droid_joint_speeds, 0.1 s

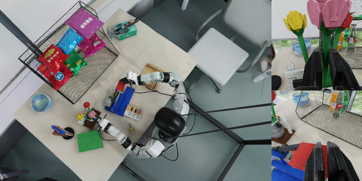R joints -59 -58 25 -9 80 43 -8, 395 -75 216, 78 54 -33, 57 -82 -1, 7. L joints -27 25 -1 3 -19 -1 11, 417 204 173, 98 6 20, 7 -100 -3, 9. Camera 93 189 1331, 17 -23 -96, -80 -60 0

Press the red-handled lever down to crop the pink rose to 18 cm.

[0.00, 0.00, 0.00, 0.00, 0.00, 0.00, 0.00, 0.91, 0.01, -0.01, -0.01, 0.06, 0.02, -0.07, -0.03, 1.00]
